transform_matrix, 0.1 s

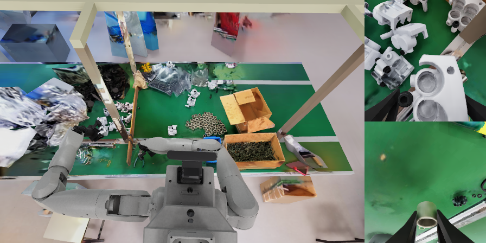R 441 235 50, 16 -19 -97, 77 64 0, 24. L 529 634 137, 39 -34 -86, -70 -72 -4, 63. Camera -108 38 1422, 51 0 -86, 3 -100 2
right matrix: -0.623 0.765 0.161 0.441 0.741 0.644 -0.191 0.235 -0.249 0.000 -0.968 0.050; gripper: 0.024
left matrix: 0.603 -0.695 0.391 0.529 -0.609 -0.718 -0.337 0.634 0.515 -0.035 -0.857 0.137; gripper: 0.063

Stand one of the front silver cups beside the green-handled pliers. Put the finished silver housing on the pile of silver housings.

right matrix: -0.622 0.767 0.158 0.441 0.743 0.642 -0.192 0.235 -0.249 -0.002 -0.969 0.044; gripper: 0.017
left matrix: 0.603 -0.685 0.409 0.552 -0.592 -0.728 -0.345 0.635 0.534 -0.034 -0.845 0.142; gripper: 0.022
